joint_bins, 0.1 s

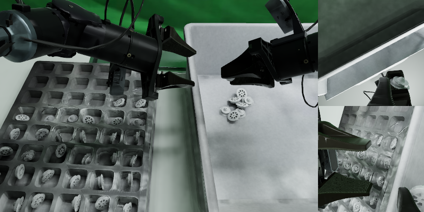R joints 6 105 -76 64 57 -37, 411 -93 167, 25 77 -59, 28 -64 -72, 25. L joints -20 114 -86 -70 49 -49, 417 -11 174, 21 -84 -50, 89 -5 46, 53. Camera 29 33 509, 66 1 -75, 2 -100 1

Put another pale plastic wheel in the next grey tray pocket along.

128 129 127 131 128 123 12 126 130 126 124 127 132 137
